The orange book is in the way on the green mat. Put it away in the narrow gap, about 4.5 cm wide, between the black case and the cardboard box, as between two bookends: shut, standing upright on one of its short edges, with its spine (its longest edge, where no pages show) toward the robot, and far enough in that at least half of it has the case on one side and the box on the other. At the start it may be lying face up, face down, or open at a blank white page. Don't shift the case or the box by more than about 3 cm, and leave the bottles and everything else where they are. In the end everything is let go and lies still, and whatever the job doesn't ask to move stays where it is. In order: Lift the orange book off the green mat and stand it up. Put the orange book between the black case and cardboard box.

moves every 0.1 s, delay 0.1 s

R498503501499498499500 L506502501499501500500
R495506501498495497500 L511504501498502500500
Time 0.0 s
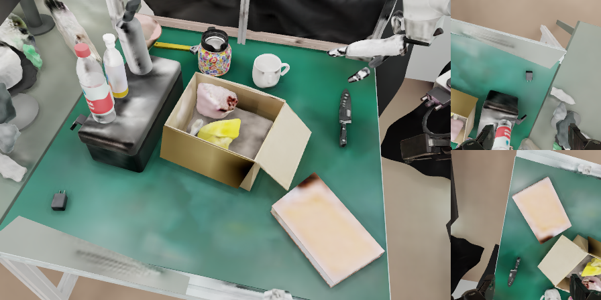C551 R585615342500588548400502497087 L401614336499586551400502495087

R493508502497493496500 L517506502497502501500
R494508502497493496500 L515506502498502501500
R493509503497493496500 L517506502497503501500
R493510503497492496500 L518507502497503501500
R492512503497492496500 L520508502497504501500
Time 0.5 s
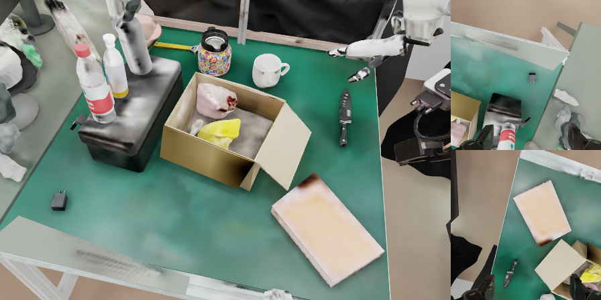C551 R583617343500589546401505491087 L405615337499587549400501497087

R492513503497492496500 L522508502497505501500
R492513504496491496500 L523508502497505501500
R492513504496491496500 L523509502496505501500
R492513504496491496500 L523510502496505502500
R492513504496491496500 L523510502496505502500
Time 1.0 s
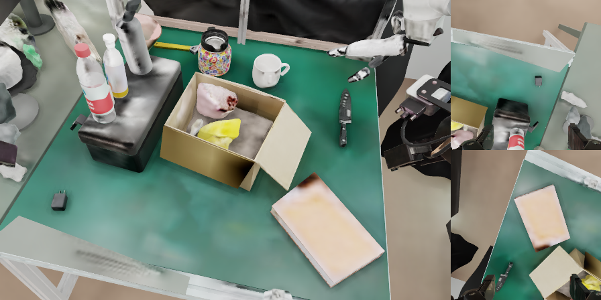C551 R580620344500590543402508482087 L411617337501589546400500502087

R492514504496492496500 L524510502497505502500
R492514504496492496500 L524509502497505501500
R492514504496492496500 L524509502497505501500
R493514505496491497500 L523510502496505501500
R493514505496491497500 L523510502496505501500
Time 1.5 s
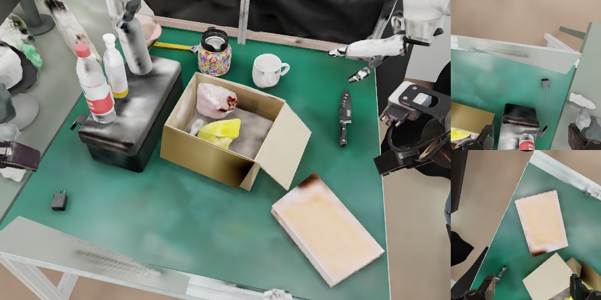C551 R578624345500592539404511473087 L418620338502590543400499507087

R495511504497493498500 L518508502497504501500
R495511504497493497500 L518507502497504501500
R495511504497493497500 L519507502498504501500
R495512504497493497500 L520508502497504501500
R495513504497492497500 L522509502497504501500
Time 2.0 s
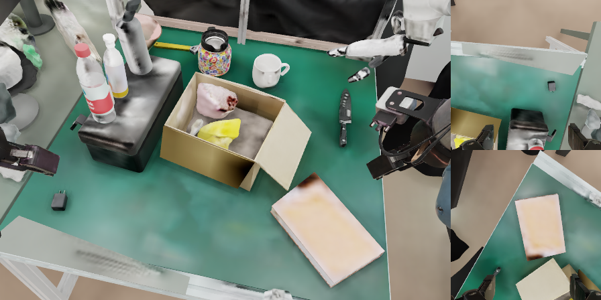C551 R576627346500593536407513465087 L424623338503592540401498512087

R494514504497492497500 L523510502497504501500
R494514505497492497500 L523510502497504501500
R494514505497492497500 L524509502497505500500
R496511504497494498500 L518507501498504500500
R496512504497493498500 L518508501498504500500
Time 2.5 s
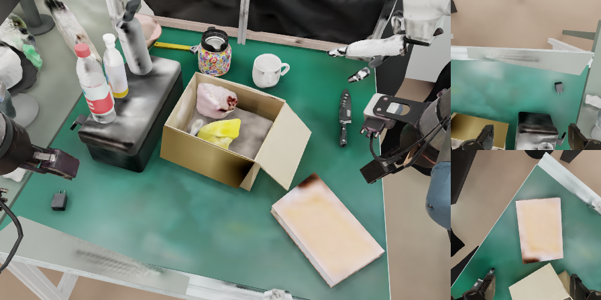C551 R574631348500594533411515457087 L431625339503593537401497516087

R497512504497493498500 L519508502498504500500
R496513505497493498500 L520509502497504501500
R496514505497492498500 L522510502497505501500
R496514505497492497500 L523510502497505501500
R496515505497492497500 L523510502497505501500
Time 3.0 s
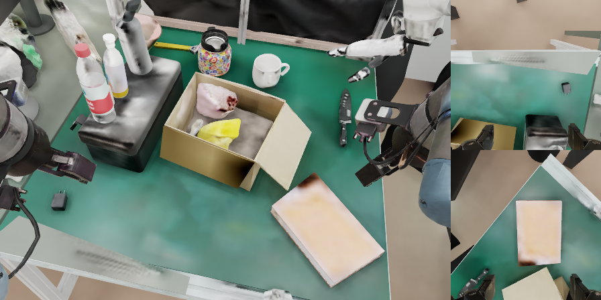C551 R573635349499595530414515451087 L436628339505594534402497521087

R496515505497491497500 L524510502497505500500
R497512504497493498500 L518507502498504500500
R497512505497493498500 L518507502498504500500
R498512505497493498500 L519507502498504500500
R498513505497493498500 L520508502498504500500
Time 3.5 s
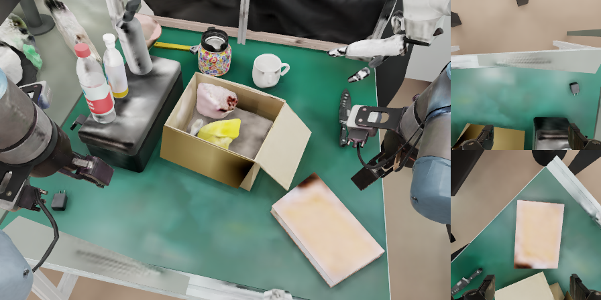C551 R572639350499596527419515444087 L442631340506595531403497525087

R498513506497492498500 L522509502498504500500
R498514506497492498500 L523510502498505500500
R497514506497492498500 L523510502498505500500
R497515506497492498500 L523511502498505501500
R498512504498493499500 L518509501498504501500
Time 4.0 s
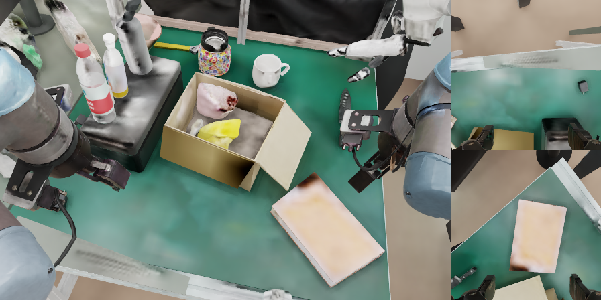C551 R571642352499597524424515437087 L449633340507595529405498530087

R499512504498493499500 L518509501498504501500
R499512504498493499500 L519509501498504500500
R499513505497492499500 L520509502498504500500
R499514506497492499500 L522510502498505500500
R499515506497492498500 L523510502498505500500
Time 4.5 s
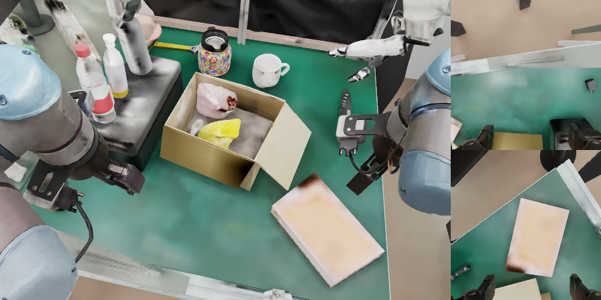C551 R571646353499598522429514431087 L454636340507596527406498534087

R499515506497492498500 L523511502498505500500
R499515506497491498500 L523511502498505500500
R499512505498493499500 L518508502499504500500
R500512505498493499500 L518508502499504500500
R500512505498493499500 L518508502499504500500
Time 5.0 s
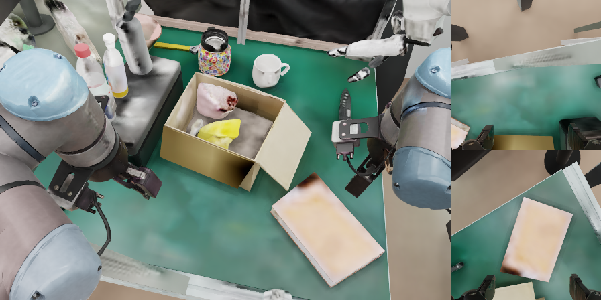C551 R571650355499598519435513425087 L461639341508597525408498538087

R500513506497493499500 L520510502498504500500
R500514506497492499500 L521511501498505500500
R500514506497492499500 L522511502498505500500
R500514506497491499500 L523511502498505500500
R501514507497491499500 L523511502499505500500
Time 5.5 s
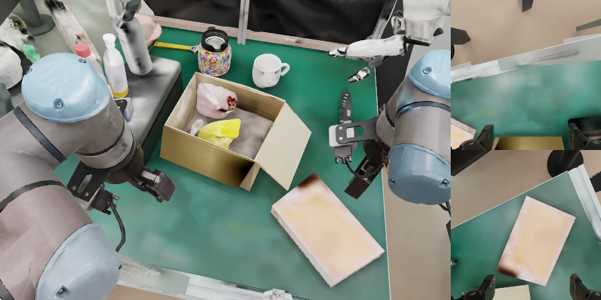C551 R571654357498599516441512420087 L466642341509597523409499542087

R501511505498493499500 L518508501499504500500
R501510506498493499500 L518508501499504500500
R501510506498493499500 L518509501499504500500
R501511506498492500500 L520510502499505500500
R502512507498492500500 L521511502499505500500
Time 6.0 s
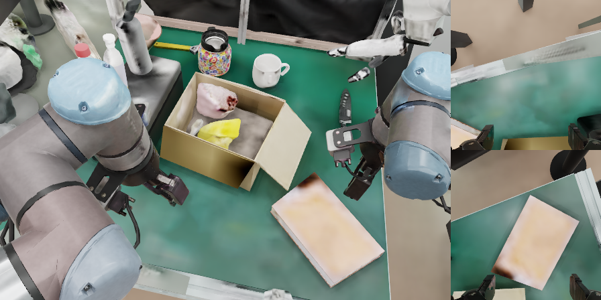C551 R571658358498599513448510415087 L472645342510597521411499546087

R502513507498491500500 L522511502499505500500
R502513507498491500500 L523512502499505500500
R502514508498491500500 L523512502498505499500
R501510506499493500500 L518509502499504499500
R502510506499493500500 L518509502499504499500
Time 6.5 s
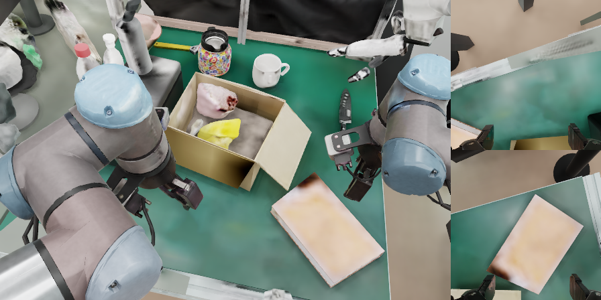C551 R571662360497599510456508411087 L478649342511598519414500551087

R502510506498493500500 L518509502499504500500
R502512506498492500500 L519511502499504500500
R502513507498492500500 L521512502499505500500
R503513507498491500500 L522512502499505500500
R503513507498491500500 L522512502499505500500
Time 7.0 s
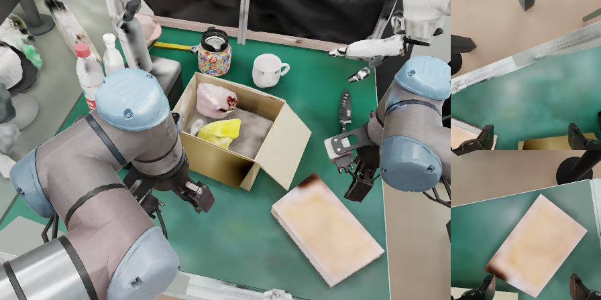C551 R572665361496600508463506407087 L483652343512598518416501554087

R503513507498491500500 L522512502499505500500
R502510506498493500500 L517509502499504500500
R503510506499493500500 L517510502499504499500
R503510506499493500500 L518510502499504499500
R503512507499492500500 L519512502499504499500
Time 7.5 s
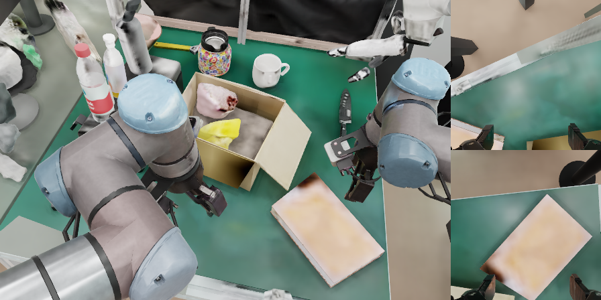C551 R572669363495600506471504404087 L489655343513598516419501558087

R504513507498492500500 L521512502500505500500
R504513507498491500500 L521513502500505500500
R504513507498491500500 L522513502500505500500
R504513507498491500500 L522513502499505500500
R504510506498493500500 L517510502499504500500
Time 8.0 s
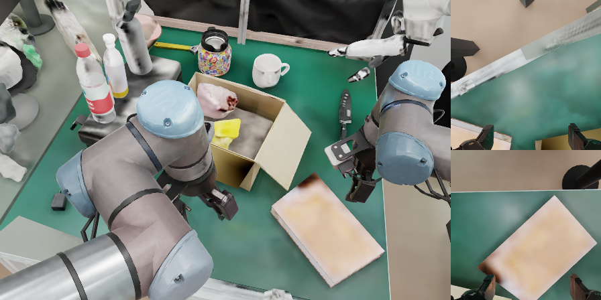C551 R573673365494600503479502402087 L495659344514598515422502562087

R504510506499493501500 L517511502499504499500
R504510506499493501500 L517511502500504499500
R505511506499492501500 L518512502500505499500
R504512507498492501500 L520513502500505499500
R505513507498492501500 L520515502500505500500
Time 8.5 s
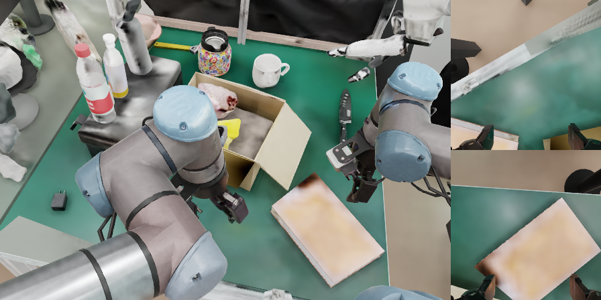C551 R574676366493600501487500401087 L500662344515598514424503565087

R505513507498491501500 L521515502500505500500
R505513507498491501500 L521515502500505500500
R504510506499493501500 L517511502500504500500
R504510506499493501500 L516511502500504500500
R504510506499493502500 L516512502500504499500
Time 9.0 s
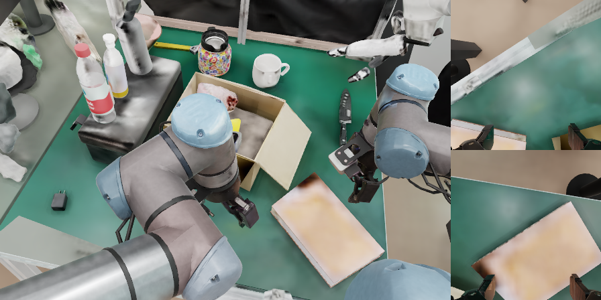C551 R575680368492600499496498400087 L506666345516598513428503569087

R505511507499493502500 L518513502500504499500
R505512507499492502500 L519515502500505499500
R506513507499492502500 L520515502500505500500
R506513507499491502500 L520515503500505500500
R506513507498491502500 L520516503500505500500
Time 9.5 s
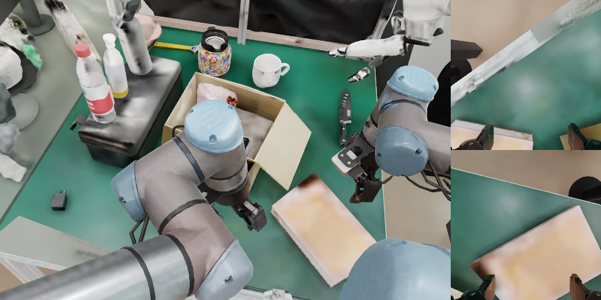C551 R576683370491600497503497400087 L511670345517598512431503572087

R504510506499493501500 L516512502500504500500
R504510506499493502500 L516513502500504499500
R505511505499493502500 L516513502500504499500
R505512506499492502500 L517514502500505499500
R506512506499492502500 L518516502500505499500
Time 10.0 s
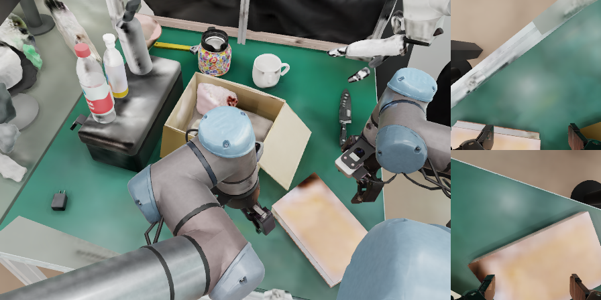C551 R578687371489599494512496401087 L516674346518598511434503575087

R506513507499492502500 L518516502500505500500
R506513507499491502500 L519517503500505500500
R506513507499491503500 L519517503500505500500
R505510506499493502500 L515513502500504500500
R505510505499493502500 L514514502500504499500
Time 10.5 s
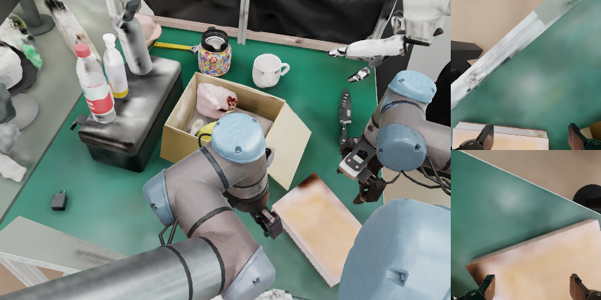C551 R579691373488599492521495402087 L521679347518598510438503578087

R506510505499493502500 L514514502500504499500
R506511505499493503500 L515516502501504499500
R506512506499492503500 L516517503501505499500
R506513506499492503500 L517518503501505499500
R507513506499491503500 L517519503501505500500
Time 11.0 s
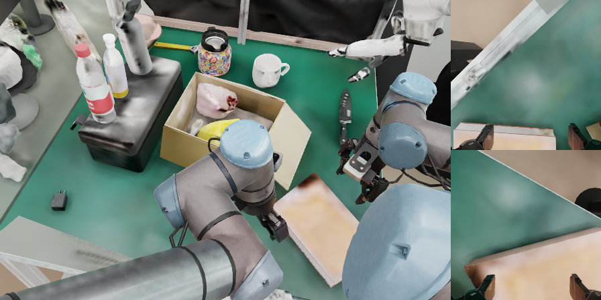C551 R581694375486598490528495404087 L525684347520598510441503581087

R507513506499491503500 L518519503501505500500
R505510504499493503500 L514514502500504500500
R505510504499493503500 L513515502500504500500
R506510504499493503500 L513516502501504499500
R506511505499493503500 L513518502501504499500
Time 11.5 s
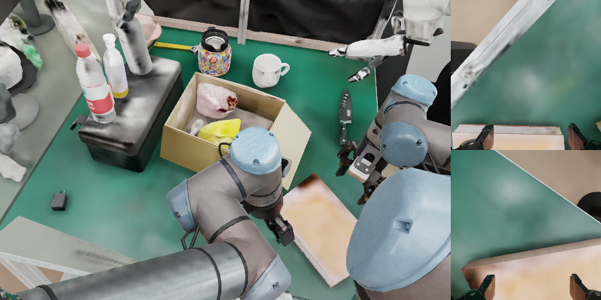C551 R582697376484598488536495407087 L529689348520597510445503584087

R507512505499492503500 L514519503501505499500
R507513506499492504500 L514520503501505499500
R507513506499492504500 L514521503501505500500
R507513506499491504500 L515521503501505500500
R506510504499493503500 L512516502501504500500
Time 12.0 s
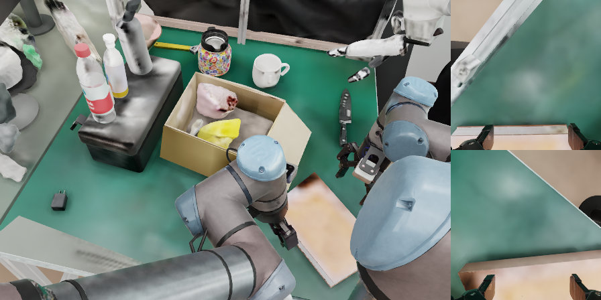C551 R584701377481597486544495410087 L533694349521597510449502586087

R506510504499493503500 L511516502501504500500
R506510503500494503500 L510516502501504500500
R506510504500494503500 L509517503501504499500
R506510504500494503500 L509517503501504499500
R506510504500494503500 L508517503501504499500
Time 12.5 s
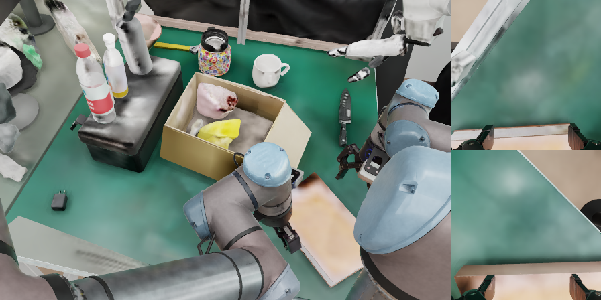C551 R586704378479596483550496414087 L536699350522597510453502588087

R505509503500494503500 L508516502501503500500
R505508503499494503500 L507515502501503500500
R504508503499495503500 L506513501
R504507502499495503500 L506512502500503500500
R503506502500496502500 L505509502
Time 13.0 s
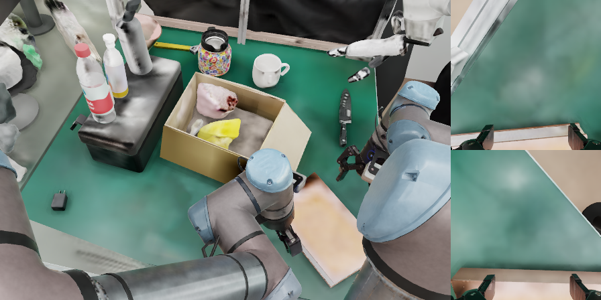C551 R587706379478596482556497417087 L538704350523597510456501590087

R503505502500497502500 L504509501
R503504502500497502500 L504508501500502500500
R503504502 L503508501
R503504501 L503507502
R503504501500498501500 L503507501501501499500
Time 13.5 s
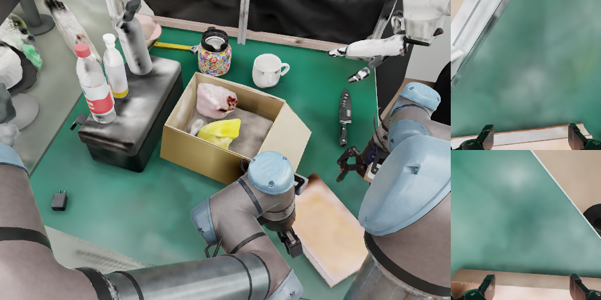C551 R588708380476595481559498419087 L540706351523597510458501591087

R503504501 L503506501
R502503501500498501500 L502506501
R502503501 L501506501501501500500
R502503502500498501500 L501506501
R502503501 L501506501
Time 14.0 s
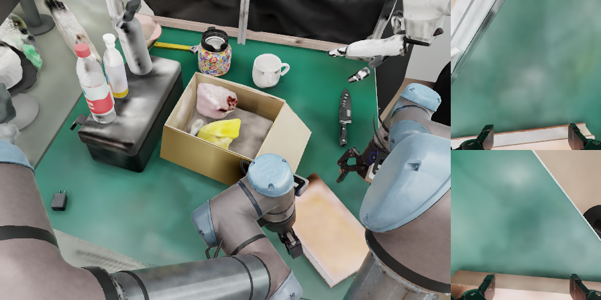C551 R588709380476595480560499420087 L540708351524597510458501591087

R502503501500498501500 L501505500500502500500
R502502501 L502505500
R502502501 L502505500
R502502501500498501500 L502505500
R502502501 L502505501
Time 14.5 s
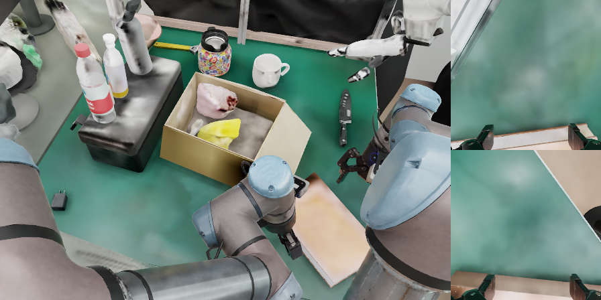C551 R589710380476595480562499421087 L541709351524597510460500592087

R502503501 L502505501
R502503501500498501500 L501505501
R501502501 L501504501
L501502501
hold
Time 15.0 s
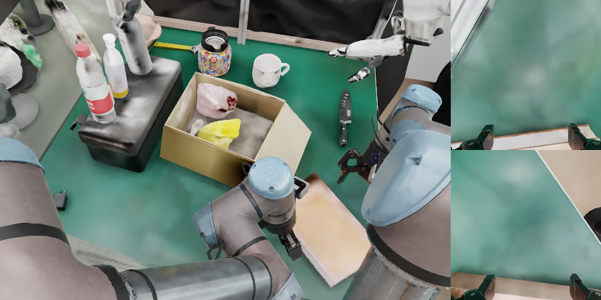C551 R589710381475595479563500423087 L541710351524597510460500592087

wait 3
R498503499 L501505501500501500500
R497507499 L502508502
R497507499 L502508502
R496510498 L502510502
R496511498 L502510502
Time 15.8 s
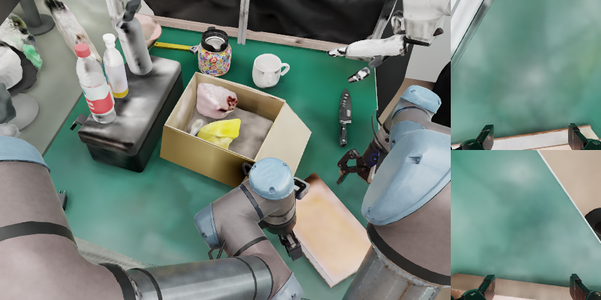C551 R589711381475595480563500423087 L542712352524597510461500592087

R496512498 L502511502
R496512498 L503511502
R496512498 L503510502
R496511498 L503510502
R496509498 L502508502
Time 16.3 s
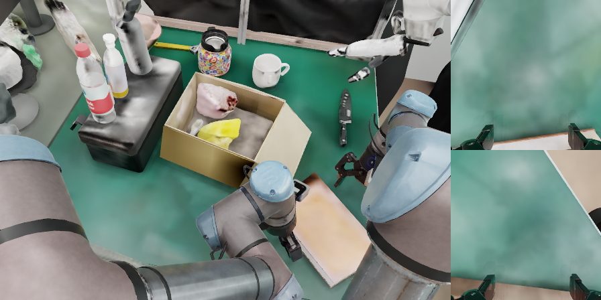C551 R588715380475595480563500423087 L542715352524597510461500592087

R496508498 L502507502
R496508498 L502506502
R496507498 L502506502
R496507498 L503505502
R496506498 L503505502
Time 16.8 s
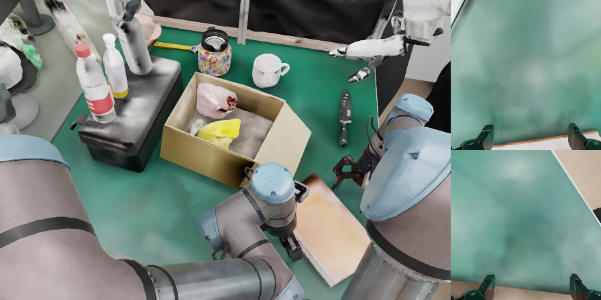C551 R588717380475595480563500423087 L543717353524597510461500592087

R496505498 L503504502
R496505498 L502504502
R496505498 L502503502
R497504498 L502503501
R497503498 L502502501
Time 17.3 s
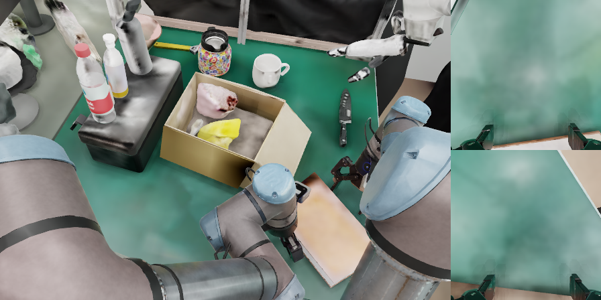C551 R587718379475595480563500423087 L544718354524597510461500592087

R497503498 L502502501
R496502498 L503501502
R496502497 L503501502
R495502497 L503501502
R496501497 L503500502
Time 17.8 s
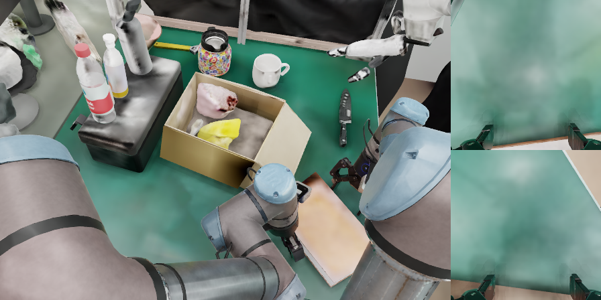C551 R586719379475595479563500423087 L544719354524597510461500592087

R496501497 L503500502
R495500497 L504499502
R495500497 L504499502
R495500497 L504499501
R494500497 L504498501
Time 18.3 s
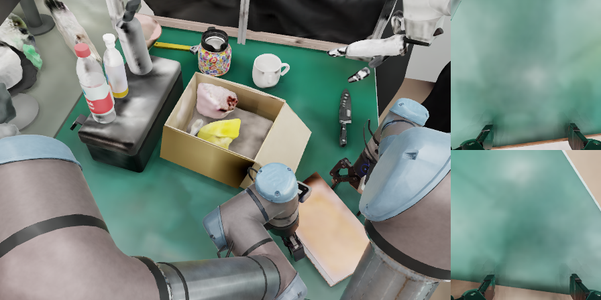C551 R586719379475595480563500422087 L545720355523597509461501592087

R494500496 L503498501
R494500496 L503498501
R494500496 L503498501
R494501496 L503498501
R494501496 L503498501
R494501496 L503498501
R495498497 L502495500
R497496497 L501493499
R499496494499502501500 L502493499501502499500
R501496491499504501500 L502493498501505499500
R503498488499506501500 L503493498501507499500
R503499488499506501500 L504494498501507499500
R504499487500507501500 L504495499501507499500
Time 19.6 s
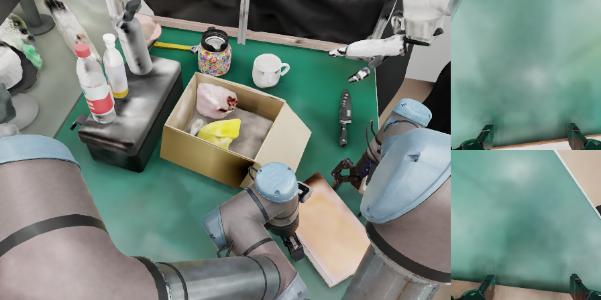C551 R587718378475595480561500421088 L545719354523597509463500593087

R505499487500507501500 L504496500501507499500
R506499486500508501500 L505496501501508499500
R506500485500509501500 L505496501500509499500
R506500485500509500500 L505497501500509499500
R507500485500509500500 L506497502500510500500
